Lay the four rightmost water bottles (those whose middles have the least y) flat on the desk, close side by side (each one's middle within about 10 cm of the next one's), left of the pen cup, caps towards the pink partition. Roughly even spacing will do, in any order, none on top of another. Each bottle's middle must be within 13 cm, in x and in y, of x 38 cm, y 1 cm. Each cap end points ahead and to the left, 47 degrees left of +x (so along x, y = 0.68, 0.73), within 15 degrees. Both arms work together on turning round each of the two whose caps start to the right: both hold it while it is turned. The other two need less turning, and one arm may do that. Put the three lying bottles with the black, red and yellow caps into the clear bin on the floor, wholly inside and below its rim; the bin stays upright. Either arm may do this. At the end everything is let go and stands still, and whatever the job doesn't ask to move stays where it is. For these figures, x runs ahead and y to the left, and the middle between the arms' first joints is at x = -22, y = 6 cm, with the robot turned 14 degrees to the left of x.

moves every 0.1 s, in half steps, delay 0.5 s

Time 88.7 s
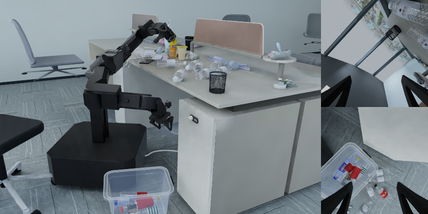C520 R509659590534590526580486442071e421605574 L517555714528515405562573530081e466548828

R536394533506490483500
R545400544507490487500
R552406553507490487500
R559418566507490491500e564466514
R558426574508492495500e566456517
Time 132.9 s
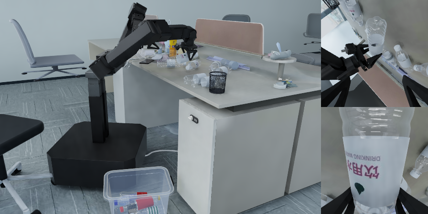C520 R547592704502597524455479587053e480537649 L502569711586543473484572567084e453517794

R521528431474502499490 L527498487487516495500
R520526438478504500490 L523502490488512499500
R522528443482504498490e515520486 L523498494488510499500
R528536437479504496490e520528482 L525488487489514495500
R526548437484506500490 L529488491488514497500
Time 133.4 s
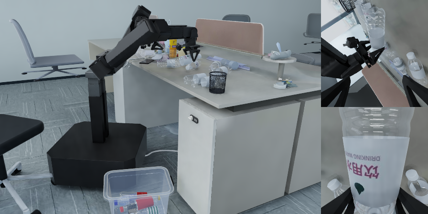C520 R551592690509600504453501588053e479537648 L507568707585535460495579561084e460521797

R521552448486506505490 L536482494488518497500
R514548462491506507490 L534482497488518497500
R511550475493504509490e527538489 L534480500488514499500
R508544483495502507490e525536487 L526486499492512499500
R506536499505502506490 L524484502492510499500
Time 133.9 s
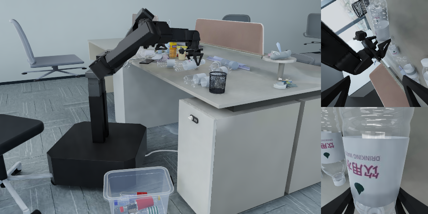C520 R556599676512598482454521586053e481539647 L512566703580528448507583555084e466526801

R504522496 L521486504494512499500
R504516496 L521486506494510499500
R502518496 L519488506494508499500
R500522496 L517490504494508499500
R500524496 L517490504494508501500
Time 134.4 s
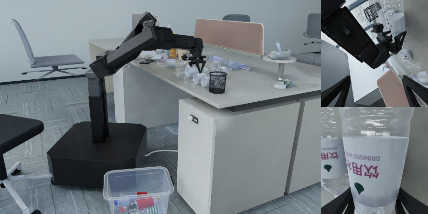C520 R558609671506596474455525585053e486545647 L518562701572523435517586548084e470531807

R499524494 L517490504494508501500e503512514
R497520494 L515492505496504498500
R497516494e506516483 L513498509
R497514494e506514483 L509502507
R494516499 L509502507
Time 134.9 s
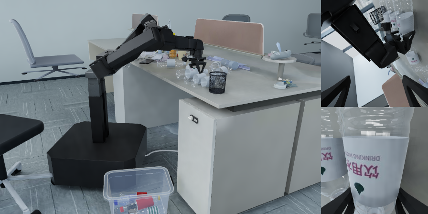C520 R559610671507597475456525586053e487546647 L520560701566520428523586545084e471534810

R494512497 L507504507
R496512496 L507504507
R496510496 L505502506
R496508500 L504504504
R498502502 L502504502
